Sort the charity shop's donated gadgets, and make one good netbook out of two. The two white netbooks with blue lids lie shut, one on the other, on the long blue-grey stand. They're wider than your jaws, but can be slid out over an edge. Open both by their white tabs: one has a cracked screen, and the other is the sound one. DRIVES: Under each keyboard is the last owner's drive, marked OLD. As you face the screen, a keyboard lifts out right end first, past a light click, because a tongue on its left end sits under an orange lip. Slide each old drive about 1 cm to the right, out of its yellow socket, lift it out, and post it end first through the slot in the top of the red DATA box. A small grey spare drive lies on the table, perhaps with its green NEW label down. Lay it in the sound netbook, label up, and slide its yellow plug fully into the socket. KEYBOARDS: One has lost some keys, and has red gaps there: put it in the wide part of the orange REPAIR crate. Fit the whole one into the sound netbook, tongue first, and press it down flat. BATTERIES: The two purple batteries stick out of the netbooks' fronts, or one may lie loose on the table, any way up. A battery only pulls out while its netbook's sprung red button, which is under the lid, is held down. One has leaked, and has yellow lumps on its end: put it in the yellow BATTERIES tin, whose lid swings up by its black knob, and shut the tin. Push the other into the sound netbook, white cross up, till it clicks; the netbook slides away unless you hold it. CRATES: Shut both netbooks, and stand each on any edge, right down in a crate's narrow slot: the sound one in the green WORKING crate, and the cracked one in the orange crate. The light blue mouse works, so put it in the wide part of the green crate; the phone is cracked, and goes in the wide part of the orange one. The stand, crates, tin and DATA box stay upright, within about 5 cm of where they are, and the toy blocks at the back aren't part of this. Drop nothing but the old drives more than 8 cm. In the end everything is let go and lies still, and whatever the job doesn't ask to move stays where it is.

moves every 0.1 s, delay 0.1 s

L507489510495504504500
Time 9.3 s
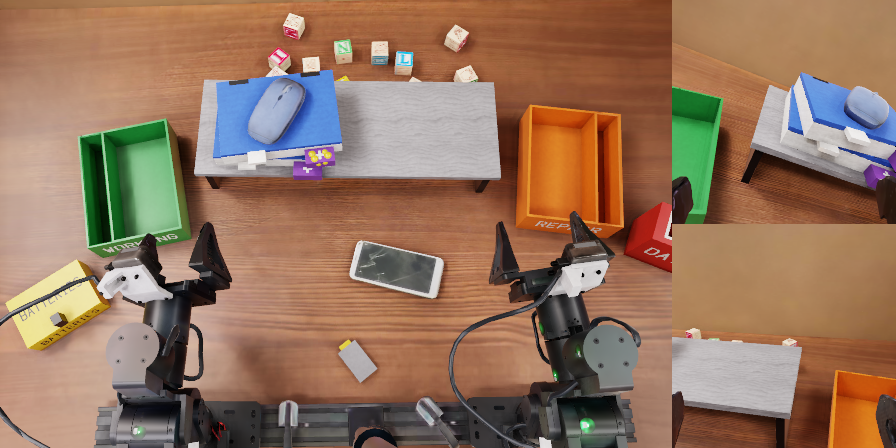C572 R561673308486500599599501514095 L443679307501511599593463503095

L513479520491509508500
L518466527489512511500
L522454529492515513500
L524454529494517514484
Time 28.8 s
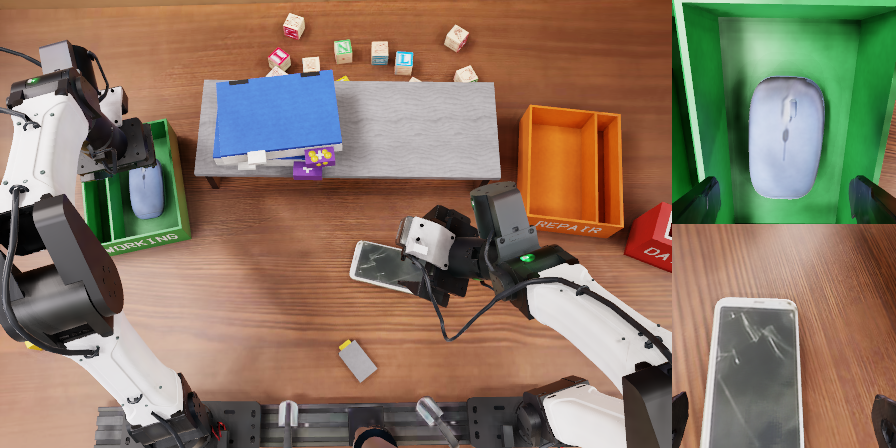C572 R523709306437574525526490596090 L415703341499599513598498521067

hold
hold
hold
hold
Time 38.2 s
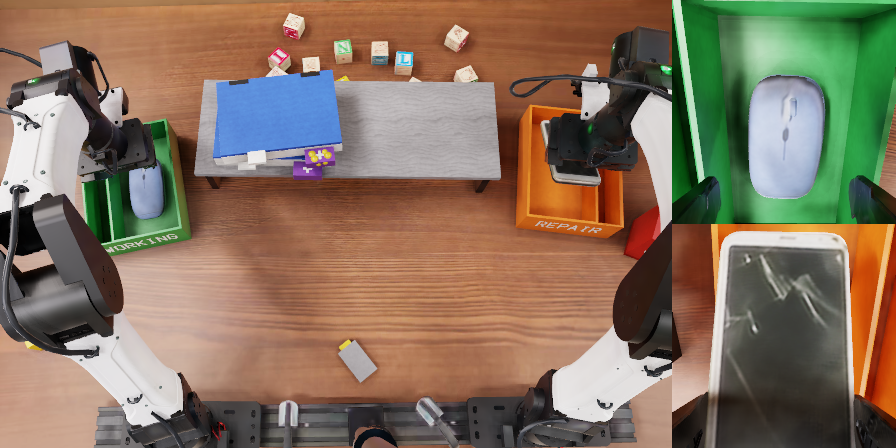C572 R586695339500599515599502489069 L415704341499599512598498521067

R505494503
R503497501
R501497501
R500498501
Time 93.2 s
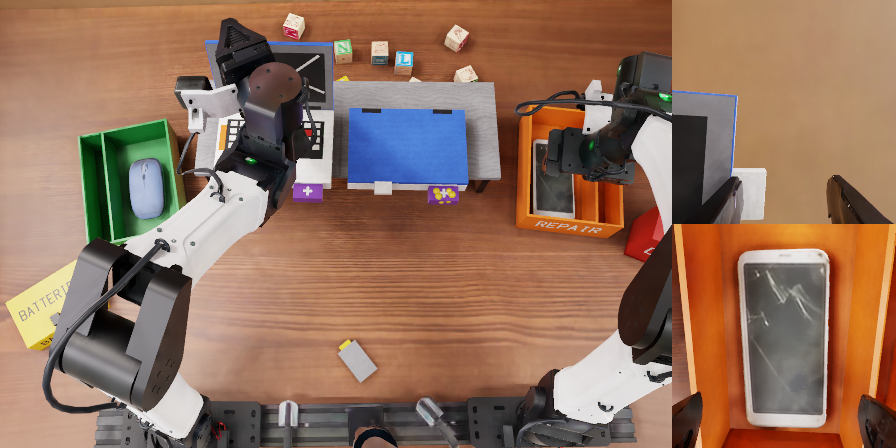C572 R588703338497598520599506487077 L462658370459510591495400509044

L503507516
L503507516
L502506513
L502505511
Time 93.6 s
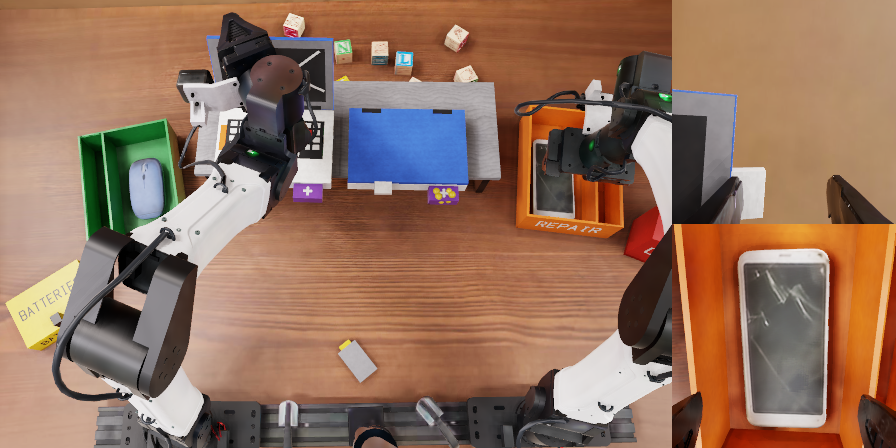C572 R588703338497598520599506487077 L462659373459510591495400509044

L502504509
L502504508
L502504508
L502504508
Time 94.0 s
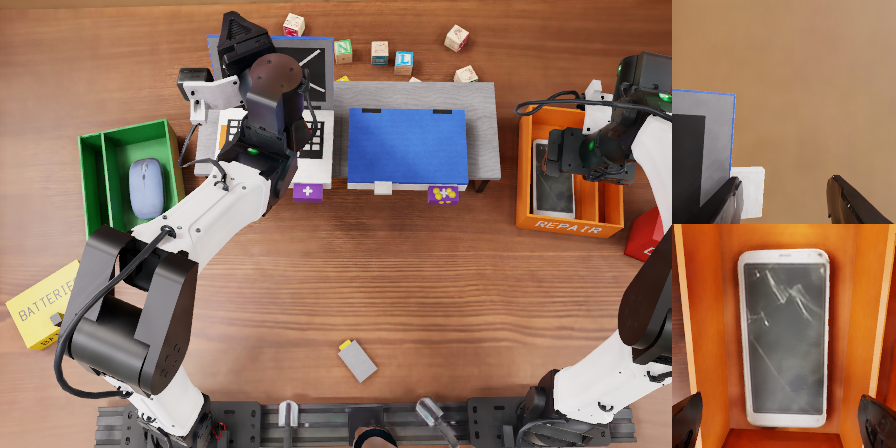C572 R588703338497598520599506487077 L462659374460510591496400509044

L502504506
L501503503
L501501502
hold
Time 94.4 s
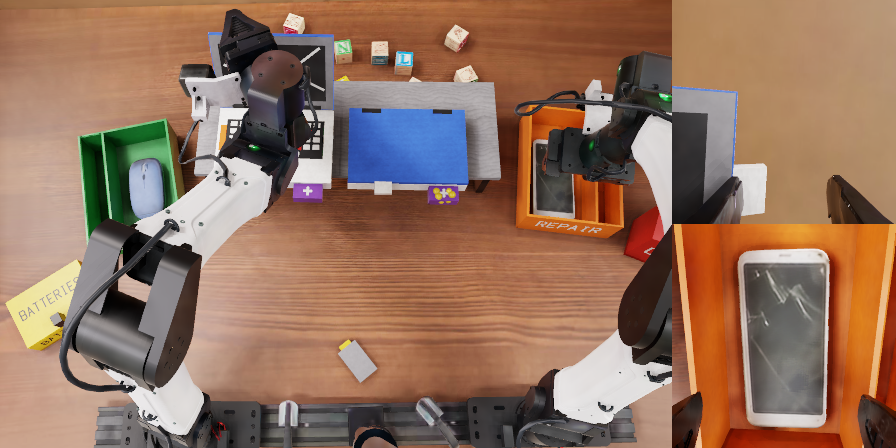C572 R588703338497598520599506487077 L462660375461510591496401510044

hold
hold
hold
R494493498503497496500 L505499486
R488486496506493492500 L511498472
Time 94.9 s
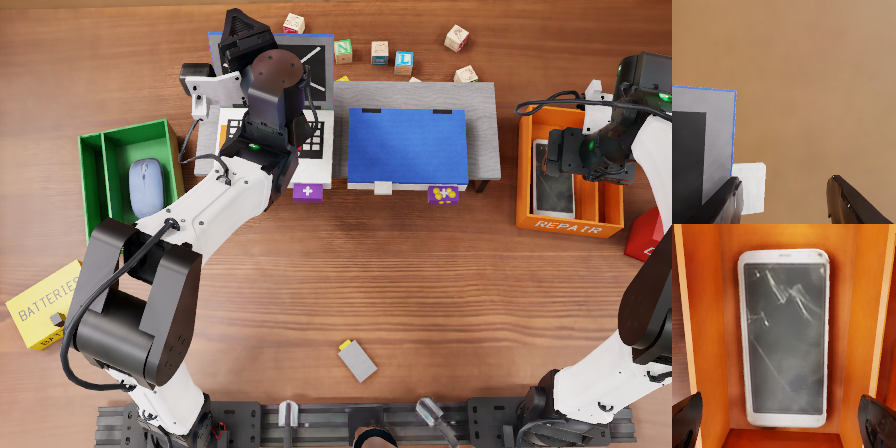C572 R588703338497598521599506487077 L462660376461510591497401510044

R486483494507492490500 L512497465
R483479494508490488500 L506492456499500502500
R484480493508489486500 L494487451499499504500
R486484492506490487500 L488489454498498505500
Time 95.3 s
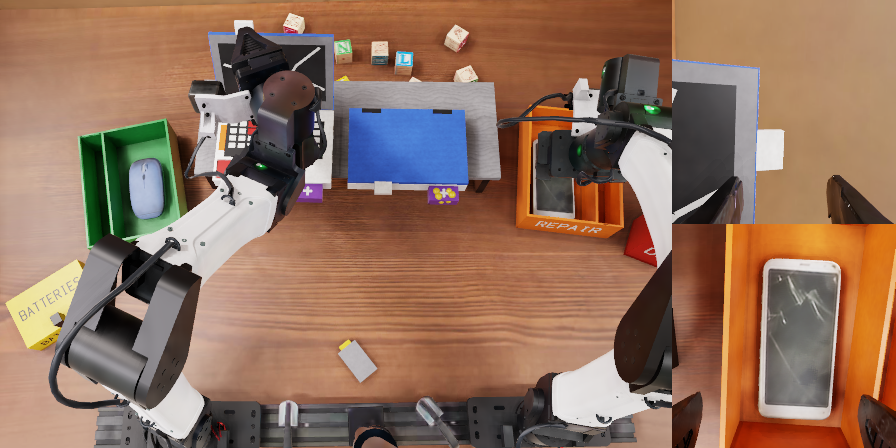C572 R583698337504596529600498495077 L466661368463512592499401512044

R488484492505491487500 L481493458495499508500
R489485493506491487500 L475499460492500511500
R488485493506491487500 L469500460490501513500
R492489494504493490500 L477498471494501510500
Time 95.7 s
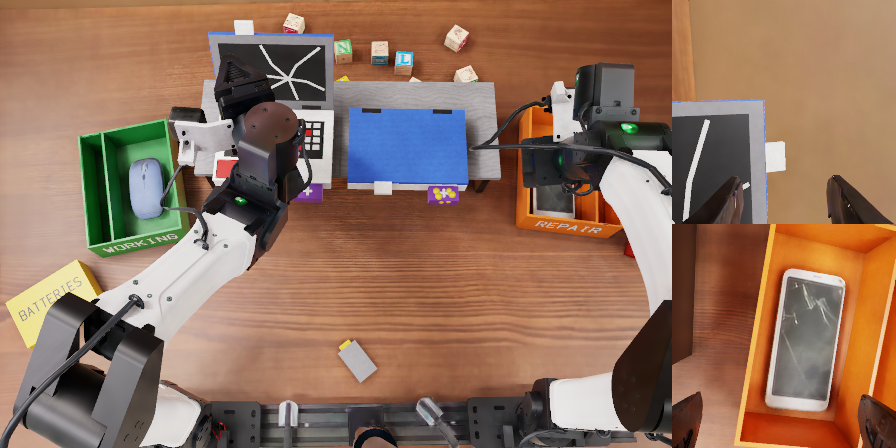C572 R577692335511592536599486504077 L460659356462515591507402519044

R493489495505493490500 L477498473494502510500
R491489494506492488500 L475504470491503511500
R487486492506491487500 L468504464489503513500
R487484493507491486500 L468500463490504513500
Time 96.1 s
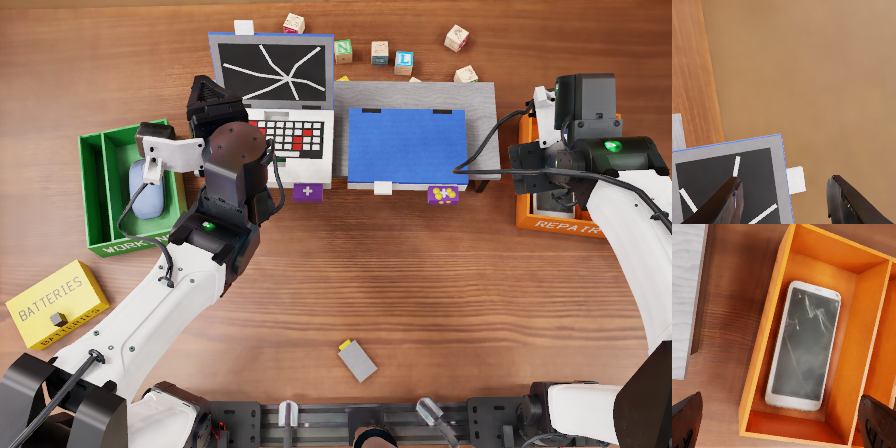C572 R573687334517589543597476511077 L451659347461518590518405527044

R489486494507491486500 L470501464490504514500
R489488493507491486500 L471504465489505514500
R495493494504494489500 L482506475492504510500
R493494493504494489469 L482507475492505510500
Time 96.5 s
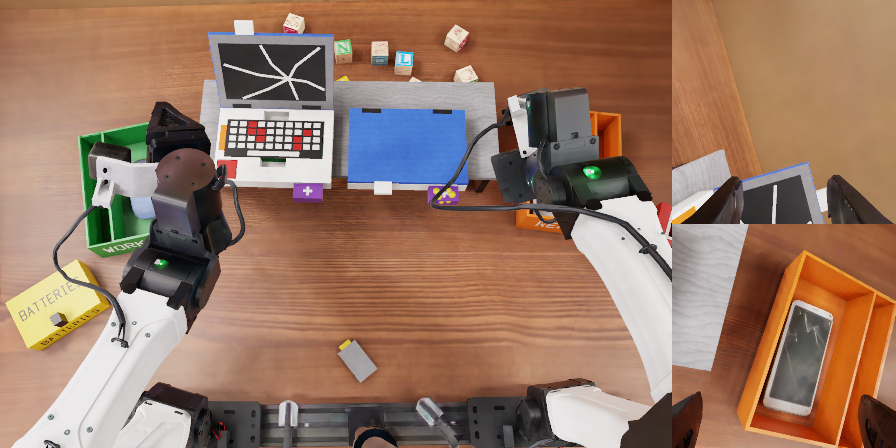C572 R568682333521582553592464518077 L440657337460522589530411536044

R489494493505493488469 L479510472490505511500
R484492491506491486485 L472510466489504513500
R491493494505494489500 L483505476493504510500
R491496494505495489500 L484507476492505510500
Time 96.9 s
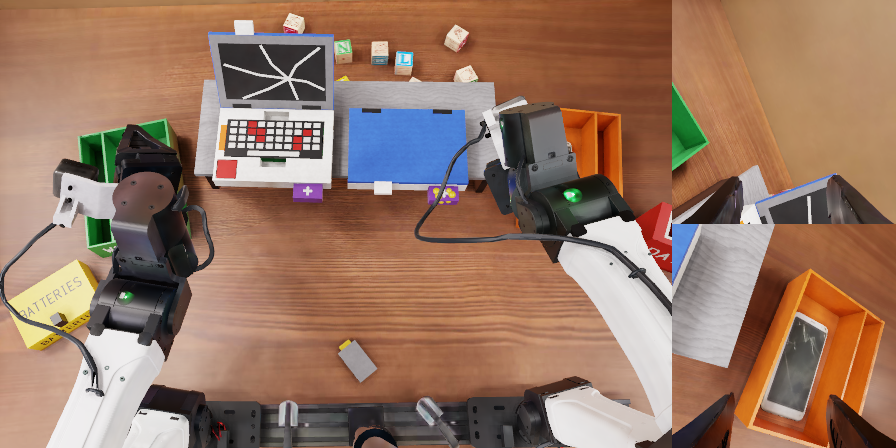C572 R562679331524577560586455524046 L431656329459526588539418542044

R488498493506494488500 L480512473489505512500
R482499490506492486500 L474510467489505513500
R491499492504495489500 L485507478492506510500
R491499493505496489500 L487511479491507510500
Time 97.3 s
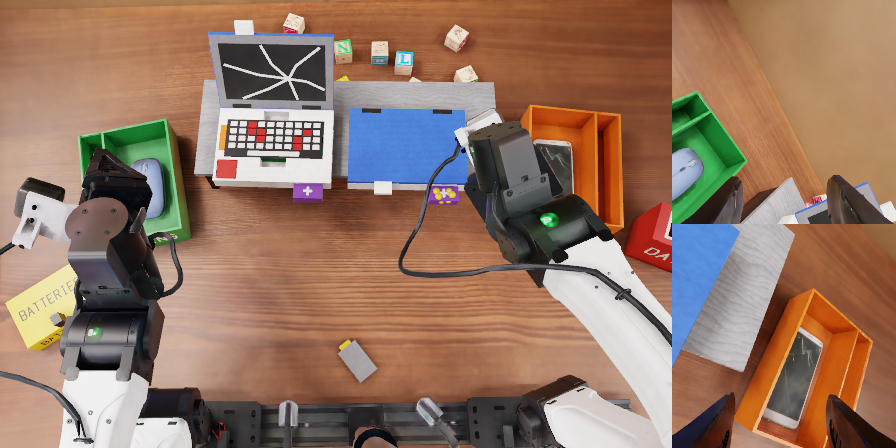C572 R556678329526570566579445528046 L422656320457529586548427549044

R488500493507495488500 L484516476489507511500
R483500491507493486500 L478515470488506513500
R483500489507493485500 L480519472488508514500
R483499490508493484500 L483527475487510515500
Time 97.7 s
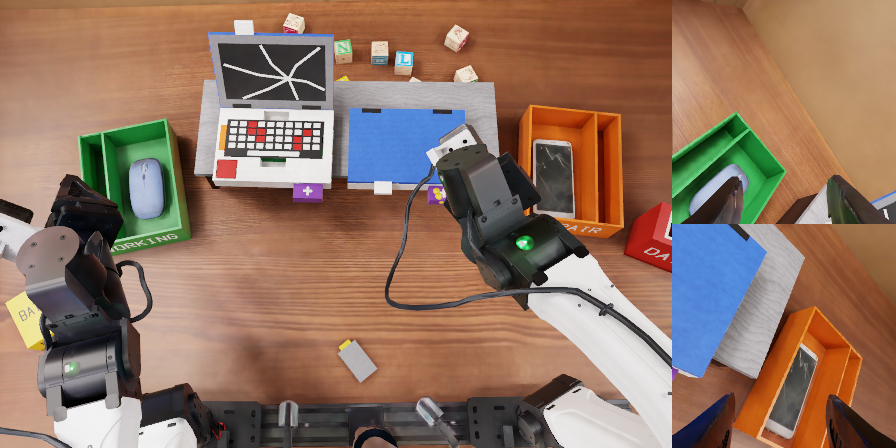C572 R550678327526563573571436530046 L413657312454532583555437555044

R485499490508493485500 L488531478486510514500
R486500490508494485500 L491536481486511513500
R486500490508494485500 L492540483487511513500
R484500490509493484500 L491543483487510513500
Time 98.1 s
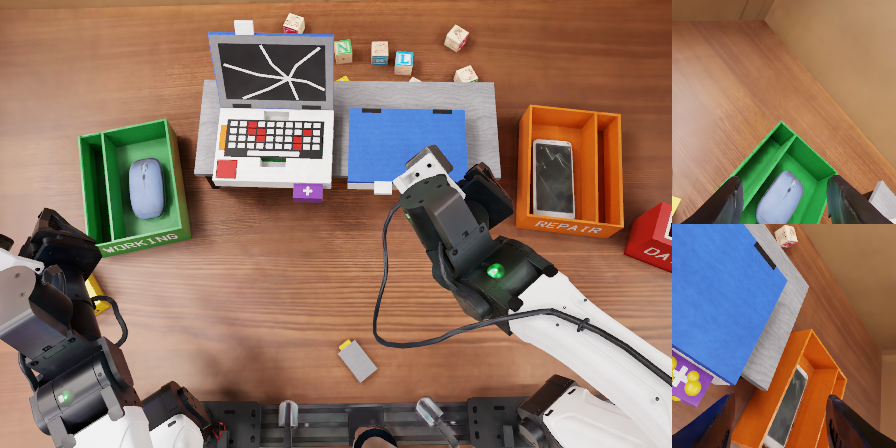C572 R542678325525553581560426530046 L404664303451536580564452560044

R485504490508493484500 L492542483488510514500
R486508490507494482500 L491541483488510514500
R487511490506494482500 L491541484488510514500
R494510493504496485500 L498530491491509510500
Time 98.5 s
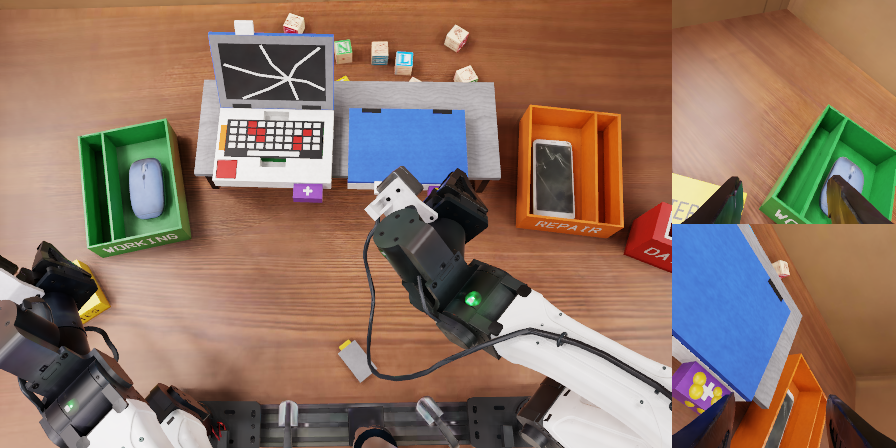C572 R534677322521542588549417527046 L398675296449539577571469563044

R495510493504496485500 L498533491490509510500
R491510493505495484500 L493536488490508511500
R487514491505493482500 L489544483488507511500
R494513492503496484500 L497536489491507507500
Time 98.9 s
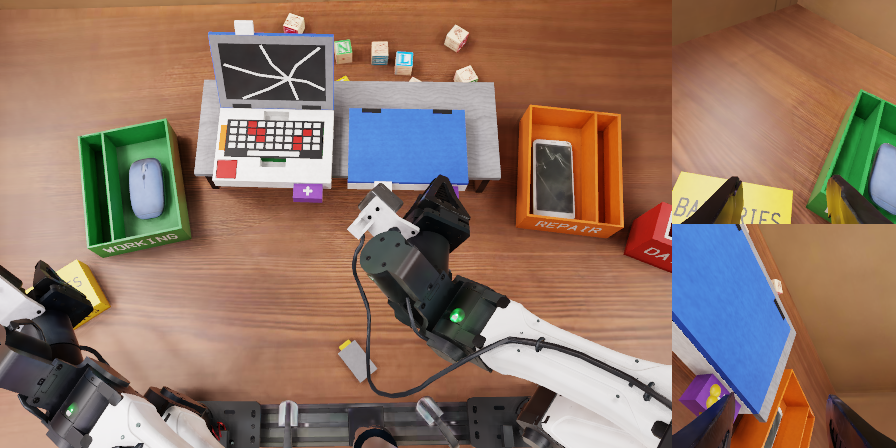C572 R529679321518533593540411524046 L392683292447539575577484562044

R495514492503496483500 L499534489491507508500
R490513492505495484500 L495535487491507510500
R487517490505493482500 L491544483489506510500
R494516491502496483500 L500537489491506505500
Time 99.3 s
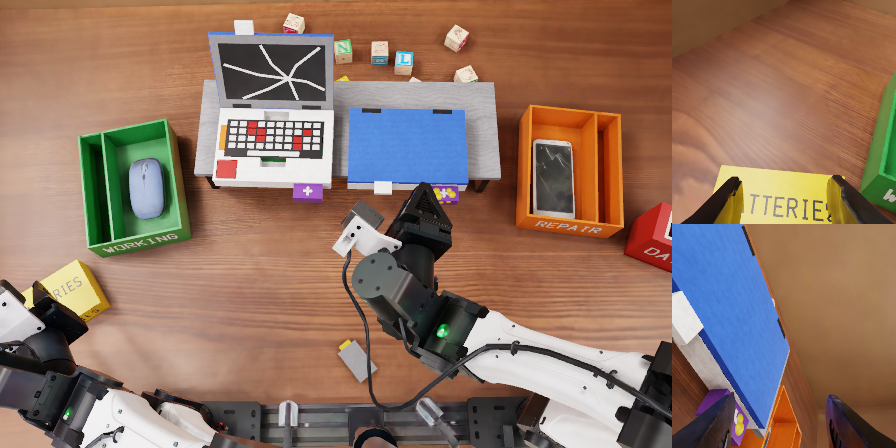C572 R523681320514524596531407519046 L386692287444539573579499561044

R491518491504494480500 L509524496494506502500
R486517491506493481500 L510510500498505502500
R489520490503493478500 L508507500499503501500
R492521492502494476500 L508508500
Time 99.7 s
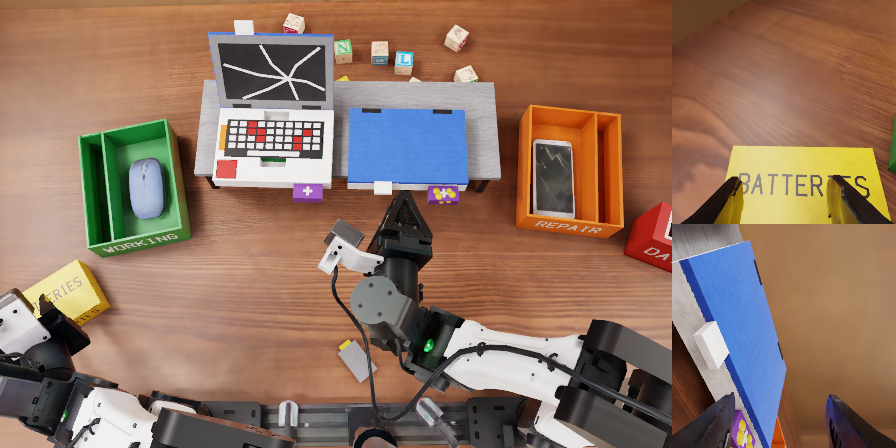C572 R517683318508515599521403513046 L386698285446543572581506558044

R492516496504495481500 L509508500
R492518496503495481500 L507506500
R497518500500497482500 L504502501
R499513503498498486500 L502502501
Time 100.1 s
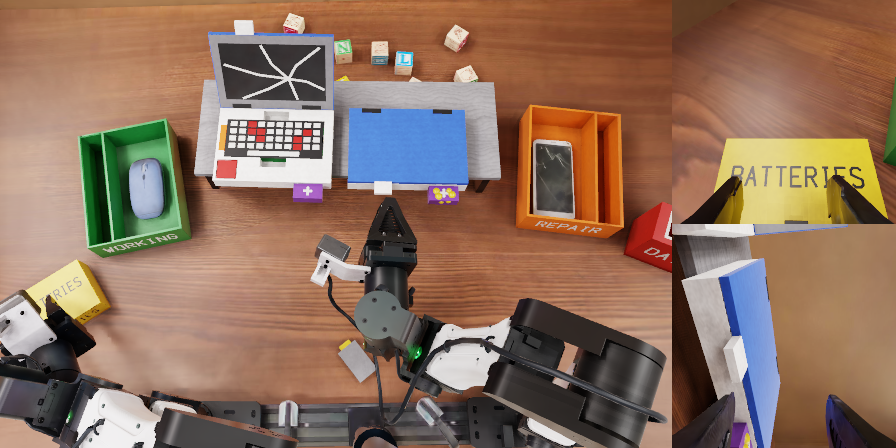C572 R514686317504509600508401508046 L387700285447543573582505557044

R500509505498498491500
R498507507499498495500
R499508509499499496500
R499507510
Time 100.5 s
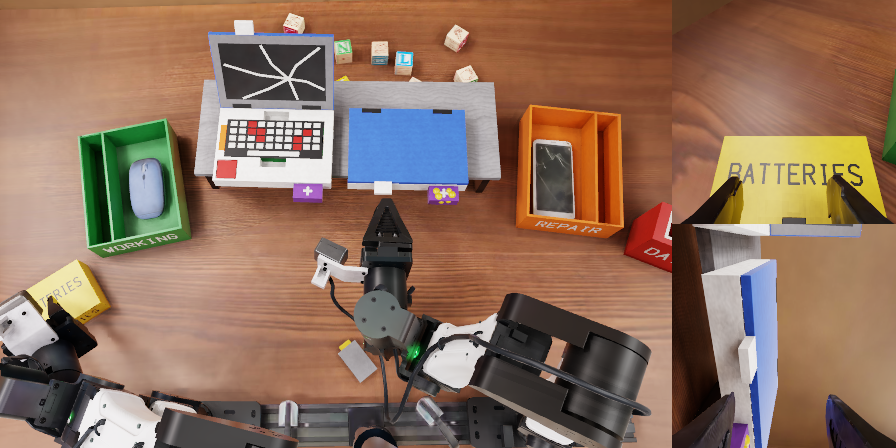C572 R514688318504509600500400509046 L388700285447544573582505557044

R498504508
R497501506
R497500505
R497500505
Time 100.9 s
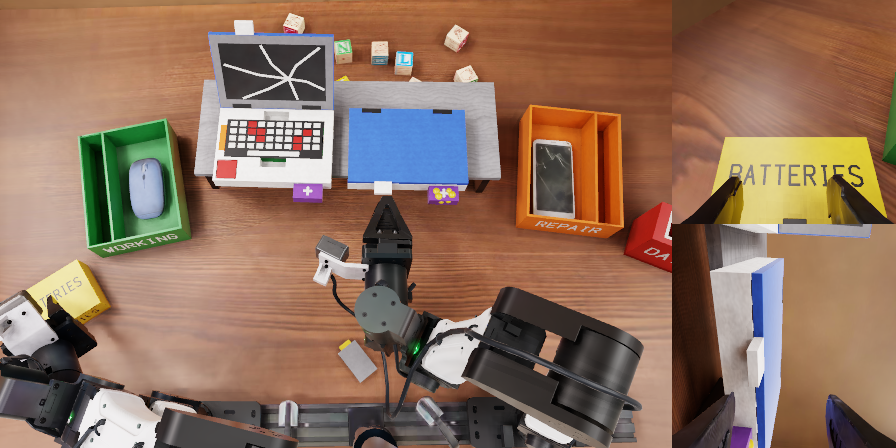C572 R514689319504510599498401510046 L387700285447543573582506557044

R497501504
R497501504
R498501503
R500501502
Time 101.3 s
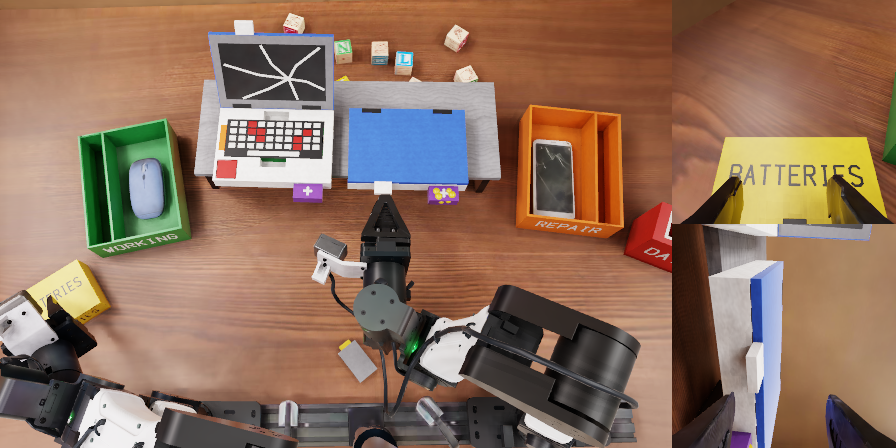C572 R513689320503510599498400510046 L387700285447543573582506557044

hold
hold
hold
hold
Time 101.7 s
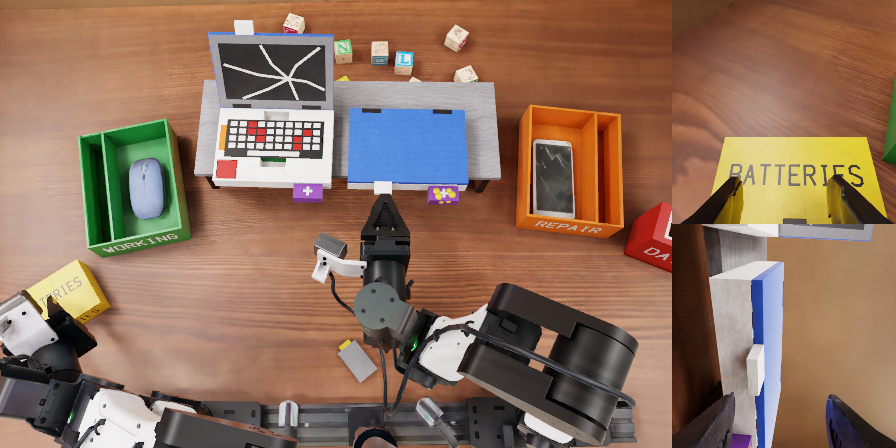C572 R513690320503510599498400510046 L387700285447543573582505557044

hold
R500501505
R500502510500500501500
R500502513
R499502511
R498502509
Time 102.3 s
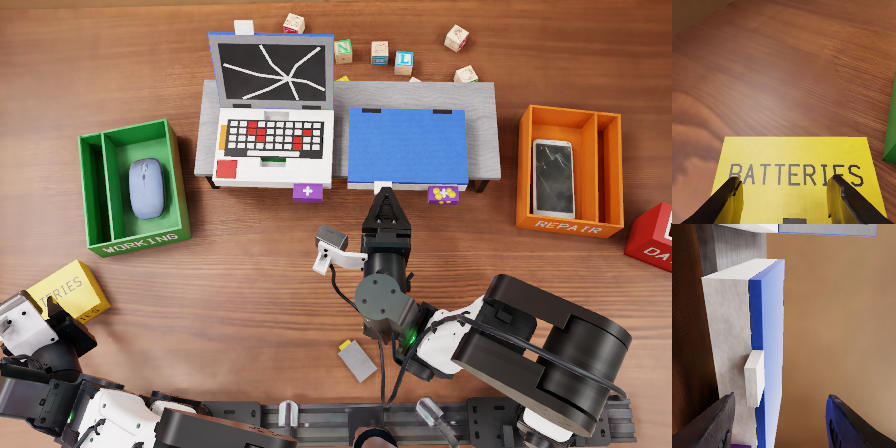C572 R514690324504510599499400510046 L387700285447543573582505557044

R498502508500499501500
R498502508
R498502508
R498502507
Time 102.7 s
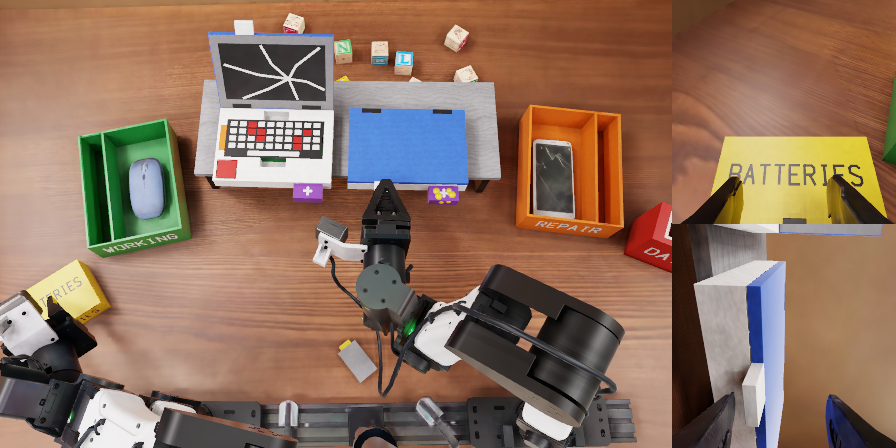C572 R514691327504510599500400510045 L387700285447543573582505557044

R498501504
R499501501
R499500500
hold
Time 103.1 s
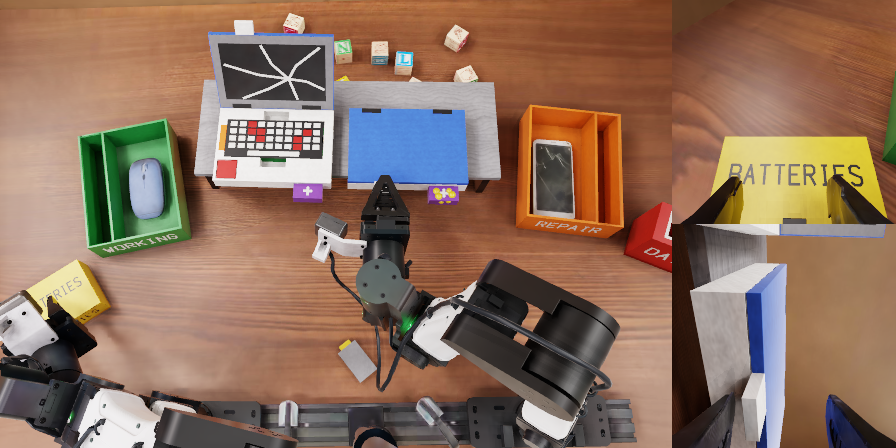C572 R513691328504510599500400510045 L387700285447543573582505557044

hold
R500492503
R501483507
R501472508
R500461506502499504500
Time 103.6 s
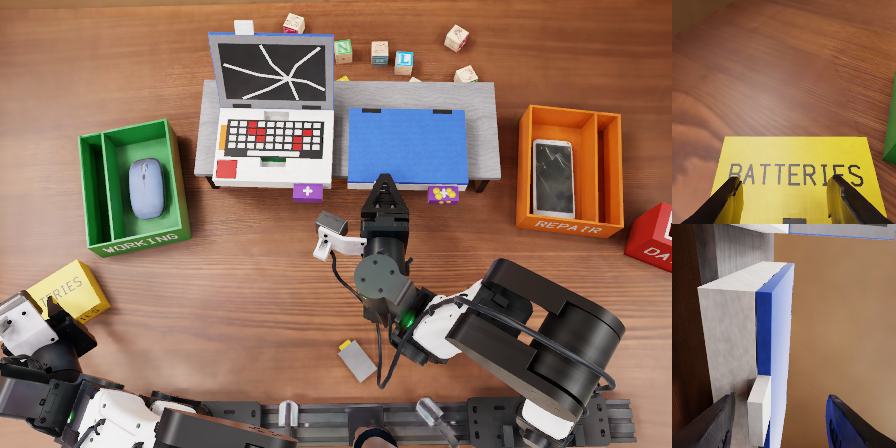C572 R514691329504512599497401512045 L387700285447543573582505557044

R499456507503499504500
R499455510503499504500
R499452515503499504500
R500451518503499504500
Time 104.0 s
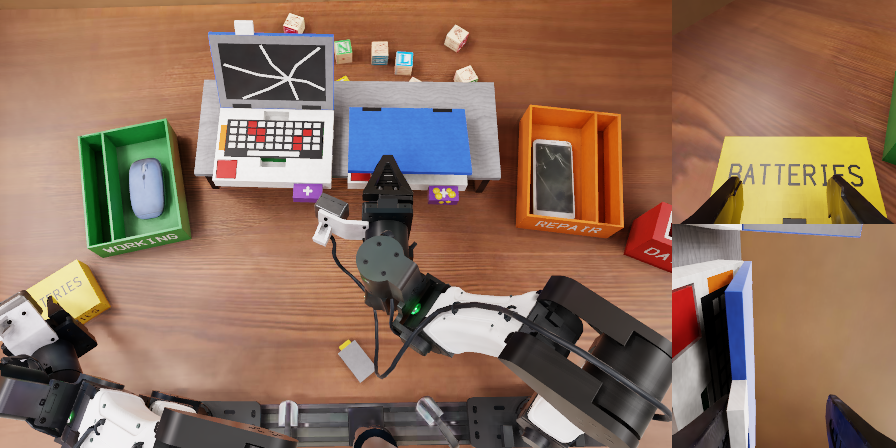C572 R514681332504512599497401512045 L387700285447543573582505557044

R500451522503499504500
R500453524503499503500
R499458528503499503500
R499461531503498503500
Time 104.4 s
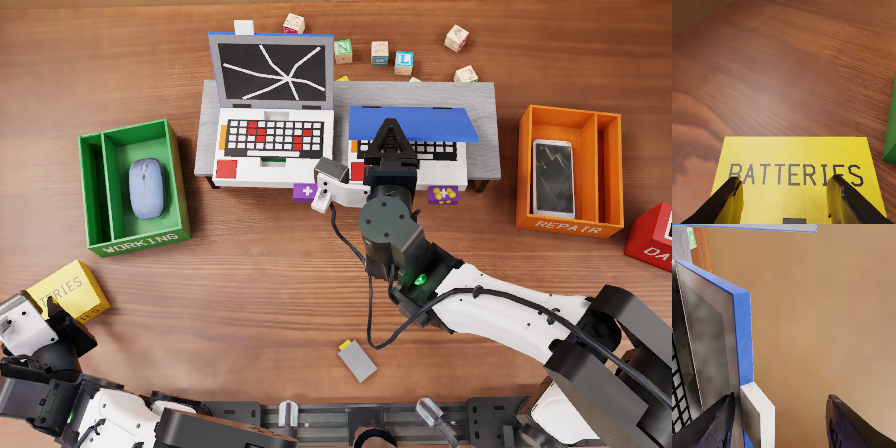C572 R514669340505512599498401512045 L387700285447543573582505557044

R499466534502498503500
R498473536
R497484538
R497492539
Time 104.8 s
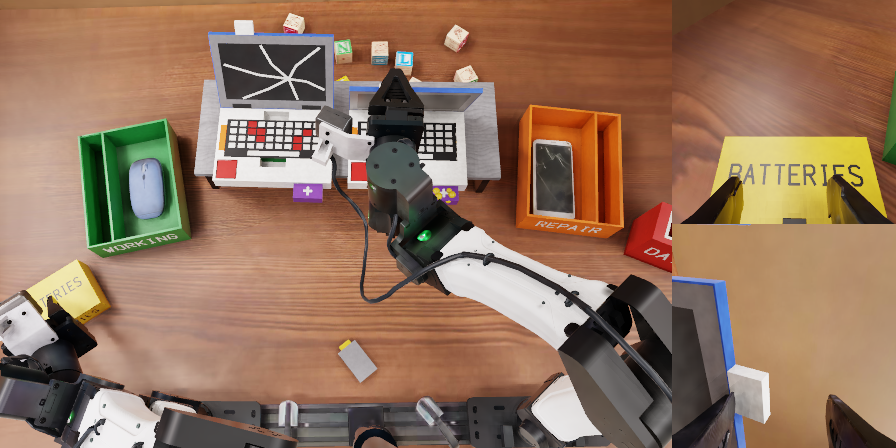C572 R515659353505510599501400510045 L387700285447543573582505557044

R496497526
R496500523
R496502523
R497503525
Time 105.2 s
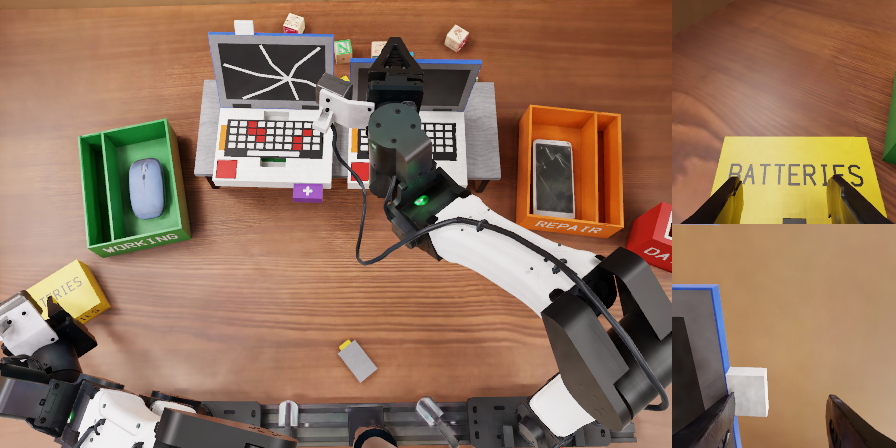C572 R515658363504510599502400510045 L387700285447543573582505557044

R497504516
R497503513
R497503512
R498503513
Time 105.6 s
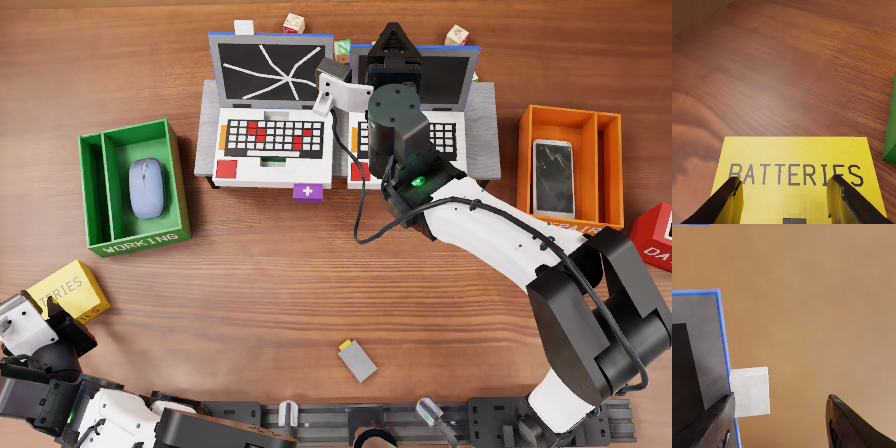C572 R515659369504510599501401510045 L387700285447543573582505557044

R499503511
R499502510
R498502510
R498502510
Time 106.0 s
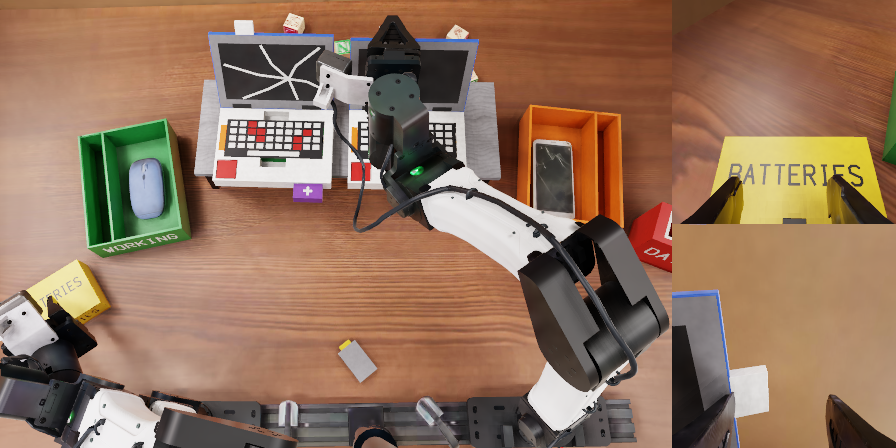C572 R515660372504510599501401510045 L387700285447543573582505557044

R498502509
R499501506
R499499504
R498499502
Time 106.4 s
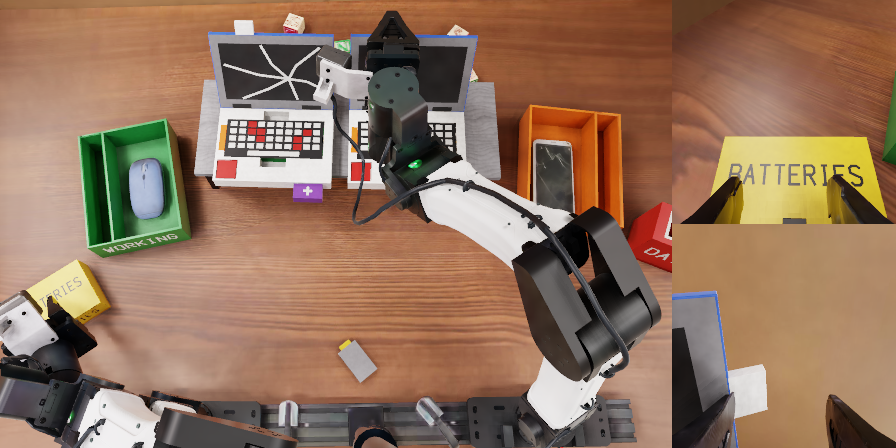C572 R515661374503511599501401511045 L387700285447543573582505557044

R498499502
hold
hold
hold
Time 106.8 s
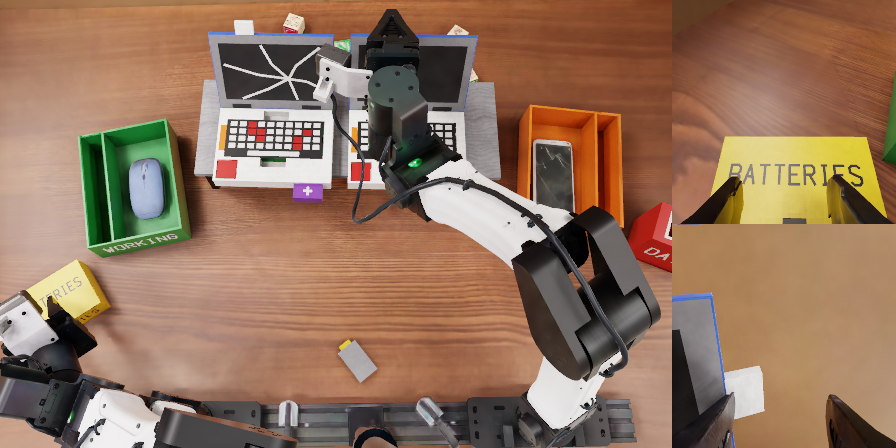C572 R515661375503510599501401510045 L387700285447543573582505557044

hold
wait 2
R500500485 L502507499498500498500
R500498473 L503513498497501496500
R501499471 L503513498497501496500
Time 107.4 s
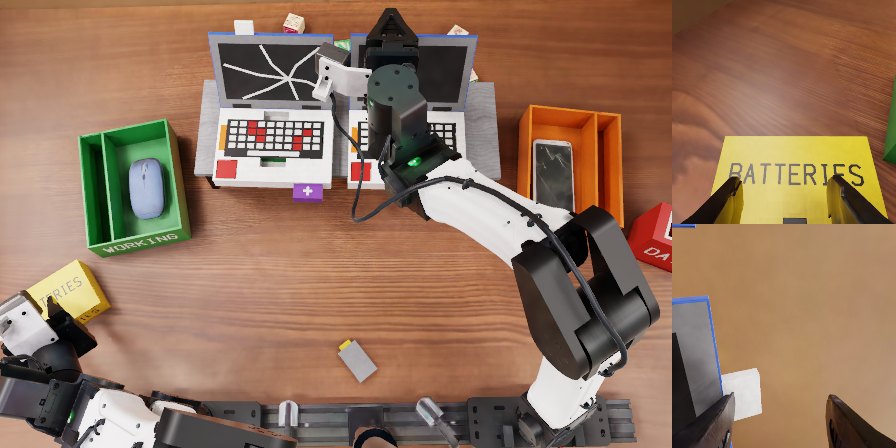C572 R515661374503511599501401511045 L387701285447544572582505557044

R500492468 L503513498497501497500
R499488468 L502511498497501498500
R501489468 L501509498497501498500
R502491471 L501508498497501499500
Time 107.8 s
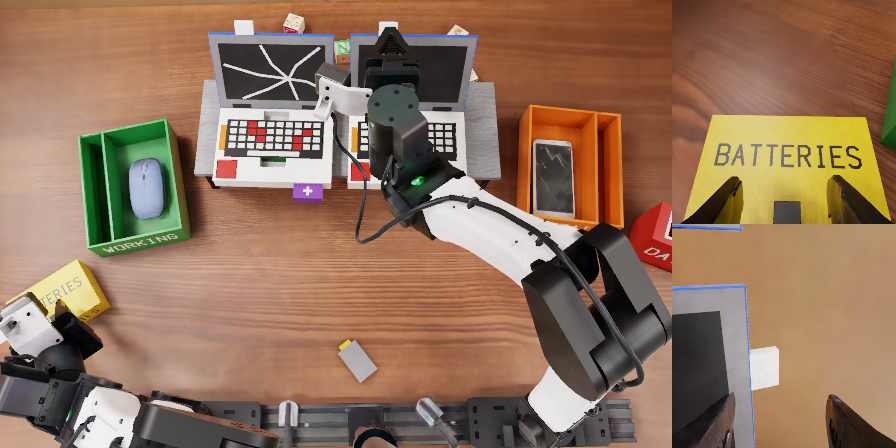C572 R514662368502512599499401512045 L389705284450549571582501557044

R503492475 L500506498
R503493481 L499503499
R503494485 L500505498497501500500
R503495487 L501507498497501499500
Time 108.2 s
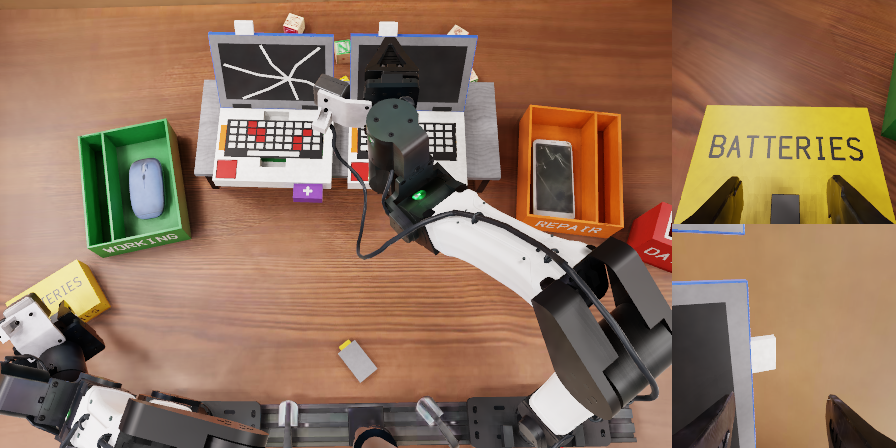C572 R514661364502512599499401512045 L389707284451551571583501556044

R503495488 L501508498497501498500
R502494488 L501509498497501498500
R502494488 L500508498497501499500
R502494491 L499505498
